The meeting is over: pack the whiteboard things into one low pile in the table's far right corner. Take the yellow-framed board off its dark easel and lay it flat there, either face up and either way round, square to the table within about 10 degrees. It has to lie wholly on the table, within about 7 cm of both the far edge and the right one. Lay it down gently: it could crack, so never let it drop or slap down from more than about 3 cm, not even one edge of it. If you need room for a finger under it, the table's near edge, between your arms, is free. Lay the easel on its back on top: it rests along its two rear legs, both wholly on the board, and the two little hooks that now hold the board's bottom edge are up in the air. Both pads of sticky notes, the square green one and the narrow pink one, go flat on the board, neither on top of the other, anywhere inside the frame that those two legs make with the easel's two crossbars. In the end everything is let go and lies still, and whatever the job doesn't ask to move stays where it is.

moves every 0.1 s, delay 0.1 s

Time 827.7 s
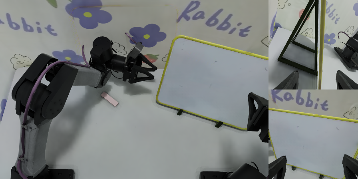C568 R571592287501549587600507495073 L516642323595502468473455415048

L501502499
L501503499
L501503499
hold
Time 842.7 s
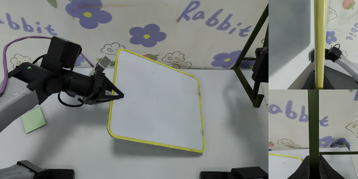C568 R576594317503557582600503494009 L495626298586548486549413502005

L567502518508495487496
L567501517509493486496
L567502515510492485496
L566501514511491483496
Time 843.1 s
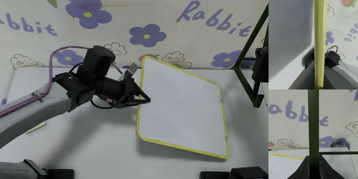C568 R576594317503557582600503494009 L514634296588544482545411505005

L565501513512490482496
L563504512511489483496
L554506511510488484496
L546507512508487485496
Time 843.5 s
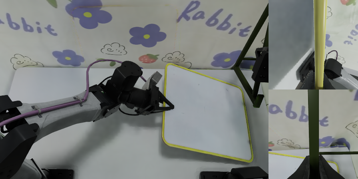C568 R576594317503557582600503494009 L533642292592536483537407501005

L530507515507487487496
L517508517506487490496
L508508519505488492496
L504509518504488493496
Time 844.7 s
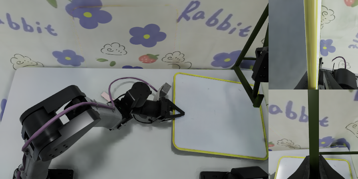C568 R576594317503556582600503494009 L540659292595528486529404500023

L498522514505490516523
L501516515506491515513
L501507514507492510507
L501501514507492505500
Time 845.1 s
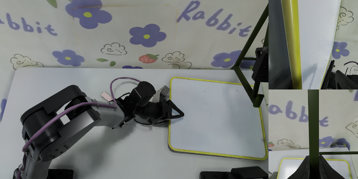C568 R576594317504556582600503494009 L539667292589543486544410502046

L501495514508492502500
L500494514507491501500
L500494514507491501500
L500494514507491500500
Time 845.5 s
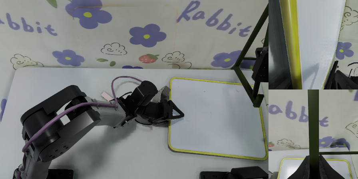C568 R576594317504556582600503494009 L539667292589545487545411501046

L500494513506492500500
L499495512505493500500
L500495509504495499500
L501495506503497498500
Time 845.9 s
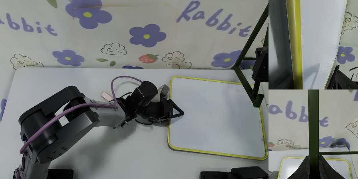C568 R576594317504556582600503494009 L539667295588547493547412500046

L501495503502498498500
L502495502
L502496501
L502496500
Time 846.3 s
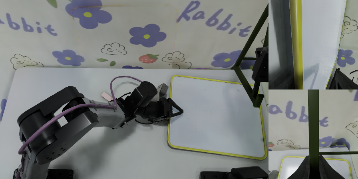C568 R576594317504556582600503494009 L539667296589546496546411499046

L502497499
L501498499
hold
hold
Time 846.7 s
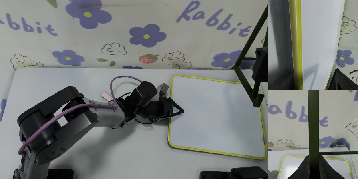C568 R576594317504556582600503494009 L539666296589546496546411499046

hold
L494500499500501505500
L487501499500501510500
L479503500500501517500
L472508501500500523500
L468511501500500527500
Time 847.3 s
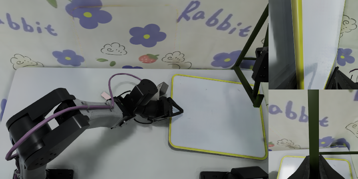C568 R576594317504556582600503494009 L537663295585552496552415498046

L467512501500500530500
L468498500499500529500
L469485500499499528500
L456488497499497527506
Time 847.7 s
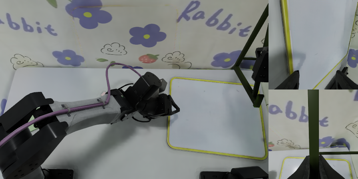C568 R576594317504556582600503494009 L533655297575566498566425495046

L441501495498495528506
L419516492497492529512
L404523493497490530509
L392527493498488530515
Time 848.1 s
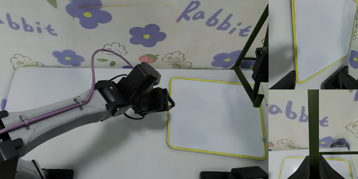C568 R576594317504556582600503494009 L519647297564576506576436497060

L391525494499488529511
L392526492500488528515
L393529490500488528510
L393531488499489528514
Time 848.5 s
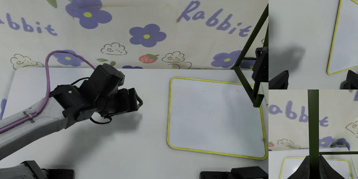C568 R576594317504556582600503494009 L490647298550584519585448506079

L394532487498489528509
L394531486498489528506
L395530483497489528500
L396528480497489528500
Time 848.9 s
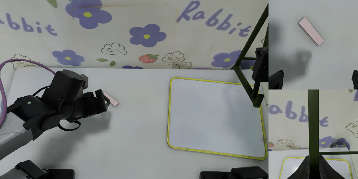C568 R576594317504556582600503494009 L461650299532589533590461518088

L398527478496489528500
L399525475495489527500
L401524473494489527500
L406523471493490526500
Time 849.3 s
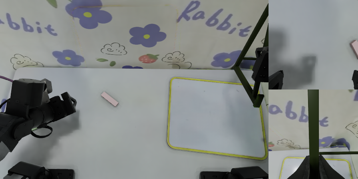C568 R576594317504556582600503494009 L430653299507589545591476534088

L413523470492492525500
L434530473491496520500
L452535479491499515500
L475540484490502510500
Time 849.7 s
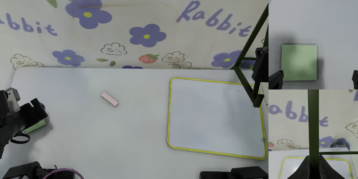C568 R576594317504556582600503494009 L406658295483587546588492547089

L488540489491503506500
L495531491492503503500
L496521490492502502500
L496513490492501502500
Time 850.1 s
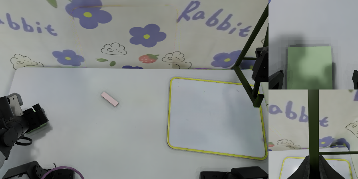C568 R576594317504556582600503494009 L404665295481587546590496544089

L498514487491500501500
L499515485490500500500
L499516484489499500500
L499515484490499500500
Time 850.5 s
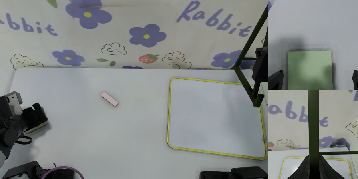C568 R576594317504556582600503494009 L404665295480587546590497544089

L500511486492499500500
L500507490495500500500
L500504494497500499500
L500502497
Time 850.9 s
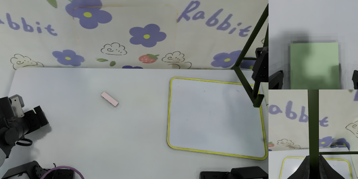C568 R576594317504556582600503494009 L403668292480589540590501544089

hold
L502500501
L502500502
L502500502
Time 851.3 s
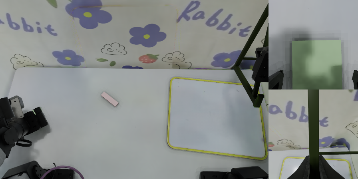C568 R576594317504556582600503494009 L403668292480590539590501544089

L501500502
L501499502
L500499502
L500499502
hold
L500499502
L499504502
L498508502
L499508502
L498507503
L497505506
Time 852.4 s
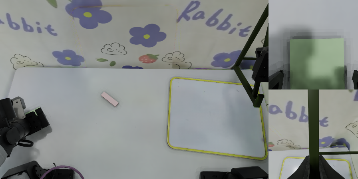C568 R576594317504556582600503494009 L403671292480590538590501545089

L497506506
L497507505
L497506506
L497505506
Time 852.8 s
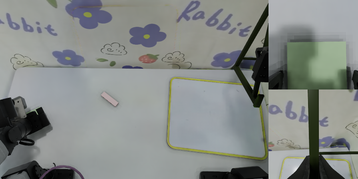C568 R576594317504556582600503494009 L403673293480590538589501545089

L497502505
L498500504
L499499502
hold
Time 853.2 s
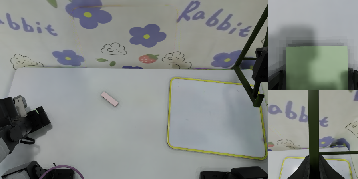C568 R576594317504556582600503494009 L402674294480590539589500545089

hold
hold
L500501500500500501460
L500501499500500501460
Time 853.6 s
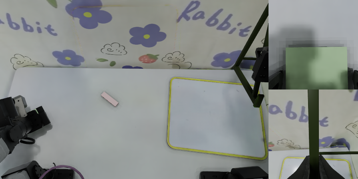C568 R576594317504556582600503494009 L402674294480590539589501545075

L500501499500500500460
L499500499500500500460
L500500499500500500460
hold
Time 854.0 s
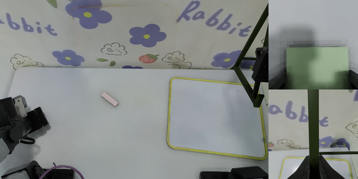C568 R576594317504556582600503494009 L402674294480590540590501545075

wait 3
L500489499500501500490
L500477499500503500490
L507466500500507500490
L513457504500511500490
L534466505499518500490
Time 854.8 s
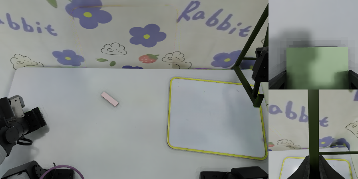C568 R576594317504556582600503494009 L403666294480588542591501541075

L554479503497524499490
L572491502496529499490
L576494503497528499490
L576491508500527499490
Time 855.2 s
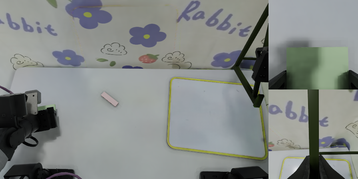C568 R576594317504556582600503494009 L425663294497590543600500505075

L575489513501525500490
L576488517503524499490
L579486521505525499490
L581485523506525497490
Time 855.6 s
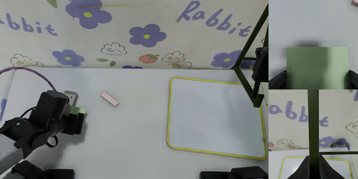C568 R576594317504556582600503494009 L450664293511592537595501470075

L584485523506526497490
L587485523506528496490
L590486520505531496490
L591487518505533496490
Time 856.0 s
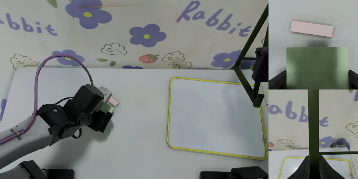C568 R576594317504556582600503494009 L475663297521592534582502443075

L592488515504535496490
L592489513503536496490
L591489510502536496490
L590490508501537497490
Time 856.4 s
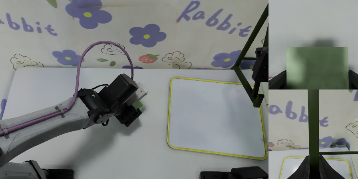C568 R576594317504556582600503494009 L502661302534590526558501419075

L588493504500538498490
L586496501500538500490
L583498497499539501490
L578500494499538502490
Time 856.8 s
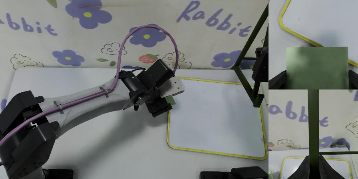C568 R576594317504556582600503494009 L531659307544589514526503403075

L573502493498537502490
L554513489497530503490
L537524486496524504490
L514534482495516506490
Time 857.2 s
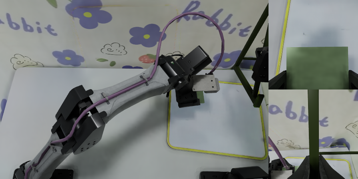C568 R576594317504556582600503494009 L553659309548588503496506400075

L506536484495510505490
L502529487496506504490
L504520490497504501490
L505517491497503500490
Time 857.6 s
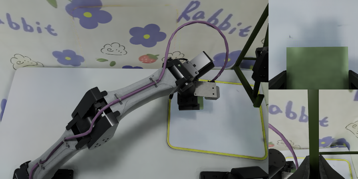C568 R576594317504556582600503494009 L553668307543590498489503401075

L506516491497502499490
L506514492497502499490
L506513492497502500490
L506510492498502499490
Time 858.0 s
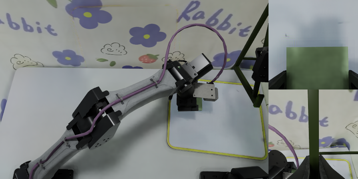C568 R576594317504556582600503494009 L553670307543590497489502401075

L506508492
L506506493498502499515
L506504493498502499515
L506503494498502499514
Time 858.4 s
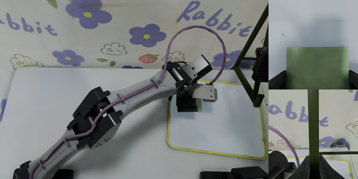C568 R576594317504556582600503494009 L553671306543590497488502401089

L504503495
L502502498
hold
hold
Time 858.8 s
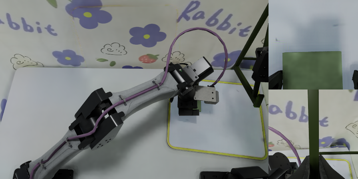C568 R576594317504556582600503494009 L554672305544590495487500401089

hold
hold
hold
L498492502
L497484504
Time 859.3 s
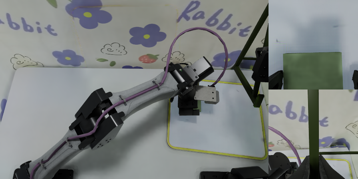C568 R576594317504556582600503494009 L555672305544590495487501401089

L493471504
L488463502
L476470501499503503493
L466472503499505503493
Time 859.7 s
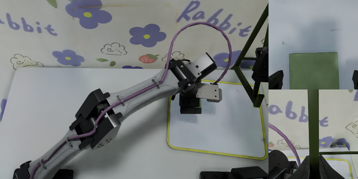C568 R576594317504556582600503494009 L554667305543590493485500401087

L448471508500509503483
L435470510501512503487
L426471511502516502479
L424474509503518501486
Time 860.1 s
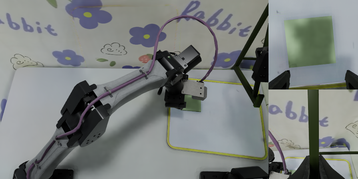C568 R576594317504556582600503494009 L535664308536592488477496403064

L422479505503520500483
L421482502504520500490
L421483500504521499494
L421483500504521499500
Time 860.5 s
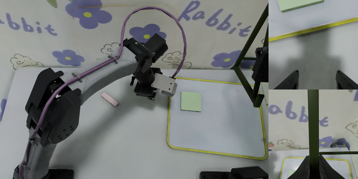C568 R576594317504556582600503494009 L510663312532593484462497407047

L421483499504520499500
L420485497504520500500
L425488493503519500500
L430489492503519501500
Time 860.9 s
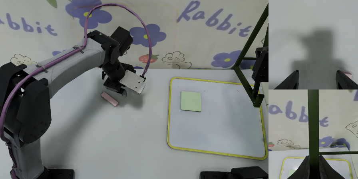C568 R576594317504556582600503494009 L485661315530594482449500414047

L447499491502516501500
L461509490502513502500
L477516489501509502500
L487519491501506502500
